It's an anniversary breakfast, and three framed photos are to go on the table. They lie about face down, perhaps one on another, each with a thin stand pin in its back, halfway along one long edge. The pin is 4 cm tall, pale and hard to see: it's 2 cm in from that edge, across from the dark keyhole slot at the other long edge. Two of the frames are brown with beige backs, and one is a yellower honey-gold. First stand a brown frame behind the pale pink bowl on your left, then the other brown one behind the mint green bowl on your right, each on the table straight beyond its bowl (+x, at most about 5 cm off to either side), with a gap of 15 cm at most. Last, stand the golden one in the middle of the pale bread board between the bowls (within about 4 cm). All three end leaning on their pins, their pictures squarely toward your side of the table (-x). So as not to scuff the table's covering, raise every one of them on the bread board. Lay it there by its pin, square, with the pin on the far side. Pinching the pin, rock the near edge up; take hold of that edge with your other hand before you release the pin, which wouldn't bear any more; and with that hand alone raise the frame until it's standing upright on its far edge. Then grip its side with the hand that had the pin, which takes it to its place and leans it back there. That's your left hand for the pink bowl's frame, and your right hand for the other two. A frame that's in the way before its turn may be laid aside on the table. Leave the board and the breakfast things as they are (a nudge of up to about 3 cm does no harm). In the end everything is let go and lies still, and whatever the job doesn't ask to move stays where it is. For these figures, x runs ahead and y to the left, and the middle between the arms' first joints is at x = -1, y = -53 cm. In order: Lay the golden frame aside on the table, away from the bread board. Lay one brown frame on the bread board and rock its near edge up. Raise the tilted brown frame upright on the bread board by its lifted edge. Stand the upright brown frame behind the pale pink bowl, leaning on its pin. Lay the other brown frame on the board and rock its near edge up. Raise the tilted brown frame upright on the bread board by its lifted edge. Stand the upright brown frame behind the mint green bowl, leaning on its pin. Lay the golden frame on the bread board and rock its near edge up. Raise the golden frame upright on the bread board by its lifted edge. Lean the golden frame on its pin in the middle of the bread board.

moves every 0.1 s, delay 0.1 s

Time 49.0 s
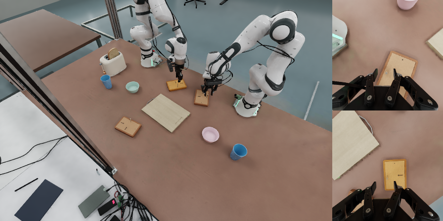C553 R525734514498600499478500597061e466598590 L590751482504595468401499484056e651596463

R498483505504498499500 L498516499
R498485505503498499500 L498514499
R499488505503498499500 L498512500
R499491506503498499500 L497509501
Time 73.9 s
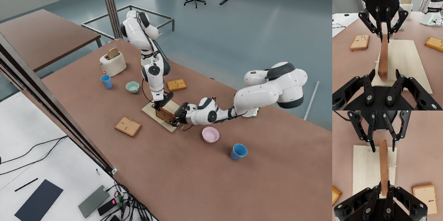C553 R487734433505600498441501420023e444631542 L511743417441569543559501581056e639629388

R502504502 L505500501499500498460
R502504502 L505501502500500498460
R502504502 L504501502500500498470
R501504502 L504502503501500498477
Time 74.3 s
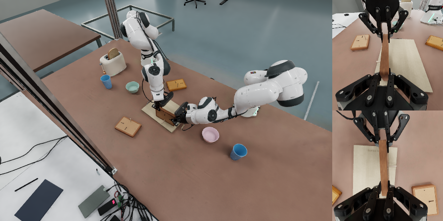C553 R488734433505600498441501419023e444631542 L512742416441570541559502580023e639628389

R501504502 L504502503501500498477
R501504502 L504502503501500498477
R501504502 L504502503
R501504502 L504502503
R501504502 L504502503
R501504502 L504502503
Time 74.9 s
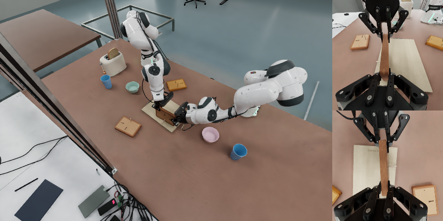C553 R488734433505600498441501419023e445631542 L512742416442570541559502581023e639627389

R501504502 L504502503
R501504502 L503502503
R500504502 L503502503
R500504502 L503502503
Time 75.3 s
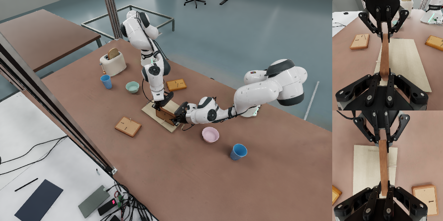C553 R488734433505600498441501419023e445631542 L512743417442570541559501581023e639627389

R500504502 L503502503
R500504502 L503502503
R500504502 L503502503
R500504502 L503502503
R500504502 L503502503
R500504502 L503502503
R500504502 L503502503
R500504502 L503502503
R500504502 L502502502
R500502502500501500540 L502502502
R500499502500501500540 L502502502
R499488502500501500540 L502502502
R498475501500501500533 L502502502
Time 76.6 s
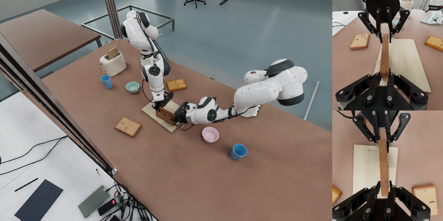C553 R488736434506600499441502419045e445631542 L512743417443571542559500581023e639627390

R494458499499505501521 L501501501
R491447499499508501509
R486451500499516503500 L502490500
R482460501499523504500 L502479499
